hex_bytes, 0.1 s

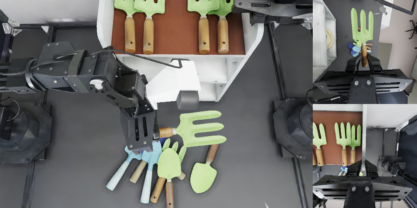R 192 395 303, 1 94 34, 100 0 -2, 11. L -15 486 96, 32 92 -23, 11 -28 -95, 20. Camera 791, -2 95 31, 100 2 0

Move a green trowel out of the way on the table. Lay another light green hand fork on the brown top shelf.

800800800800800800FFF81F8077D883F84971FFFF
